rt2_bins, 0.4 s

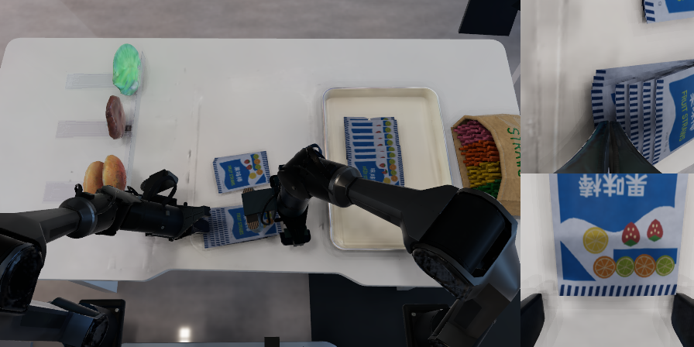R 211 -37 20, -5 9 -100, 98 18 -3, 86. L 190 127 19, 9 -57 -81, 11 -81 58, 0. Camera -25 -1 857, 36 2 -93, 1 -100 -1

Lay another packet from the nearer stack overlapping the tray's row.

0 128 128 128 128 128 128 35 128 128 128 128 128 128 255
